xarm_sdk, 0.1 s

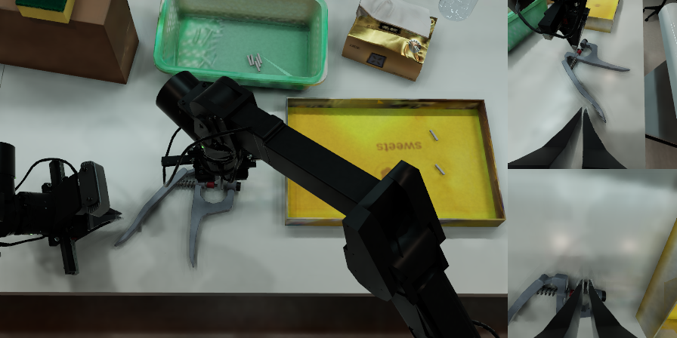R 347 37 16, 9 1 -100, 7 -100 0, 7. L 271 196 35, 19 -74 -64, -97 -24 -1, 0. Camera 3 3 850, 39 -2 -92, 0 -100 2
right.set_servo_cartesian([346.8, 37.5, 16.0, 180.0, -5.5, 4.0])
right.set_gripper_position(75)
left.set_servo_cartesian([270.7, 195.6, 34.8, -179.3, -50.0, -76.6])
left.set_gripper_position(0)

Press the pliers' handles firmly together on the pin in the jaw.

right.set_servo_cartesian([347.5, 37.4, 20.0, 179.8, -5.3, 4.1])
right.set_gripper_position(66)
left.set_servo_cartesian([270.7, 195.6, 34.9, -179.3, -50.0, -76.7])
